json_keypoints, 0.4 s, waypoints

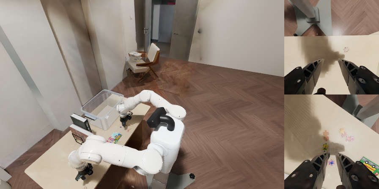R 508 -184 25, 0 1 -100, -58 81 1, 23. L 420 361 72, 0 0 -100, -8 100 0, 39. Camera -158 501 1169, 43 -67 -61, -84 -54 0
{"right": {"points": [508.0, -185.5, 145.3, 520.0, -201.4, 25.1, 495.3, -166.8, 25.6]}, "left": {"points": [419.3, 360.6, 192.3, 417.2, 390.0, 72.3, 422.0, 331.4, 72.3]}}

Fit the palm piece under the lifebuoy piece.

{"right": {"points": [514.4, -204.4, 139.6, 523.9, -224.5, 19.6, 506.1, -184.2, 19.6]}, "left": {"points": [419.2, 360.3, 192.1, 417.0, 390.1, 72.1, 421.9, 330.7, 72.1]}}
